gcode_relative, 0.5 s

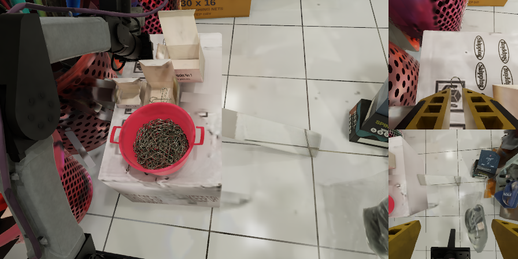R 273 -272 310, 46 1 -89, 1 -100 -1, 94. L 543 262 49, 61 4 -79, 12 -99 4, 14. Camera 65 3 547, 45 14 -88, 15 -99 -8

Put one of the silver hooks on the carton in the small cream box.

T2 G91 G1 X1.1 Y1.6 Z-3.2 A0.3 B0.5 C-0.3 S14.1
